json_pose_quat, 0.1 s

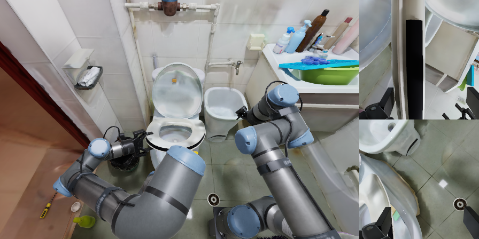R 387 -273 761, 31 -1 -95, -72 -66 -23, 88. L 359 196 639, 48 -83 -30, 51 -1 86, 88. Camera -65 45 1371, 62 1 -79, 3 -100 1
{"right": {"position": [0.387, -0.273, 0.761], "rotation": [0.062, -0.899, 0.409, -0.145], "gripper": 0.088}, "left": {"position": [0.359, 0.196, 0.639], "rotation": [0.593, 0.711, 0.378, 0.020], "gripper": 0.088}}

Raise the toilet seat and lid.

{"right": {"position": [0.394, -0.269, 0.744], "rotation": [0.079, -0.835, 0.536, -0.101]}, "left": {"position": [0.402, 0.194, 0.697], "rotation": [0.567, 0.694, 0.443, -0.016]}}
